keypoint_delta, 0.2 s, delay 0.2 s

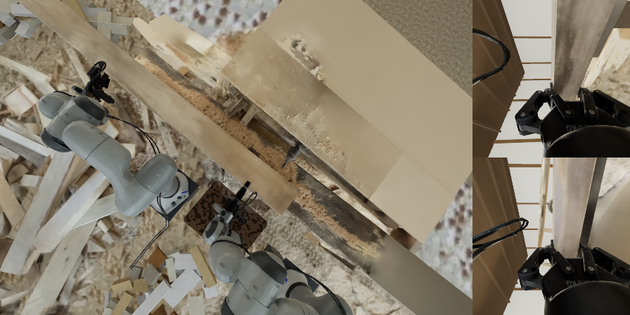R 57 1067 17, 58 0 81, 0 100 0, 53. L -734 1068 658, 34 2 94, -1 100 -2, 53. Camera 1094, 0 99 14, 100 0 0

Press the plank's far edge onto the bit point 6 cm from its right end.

R489497509496540503496460503 L489489507499456503497537501
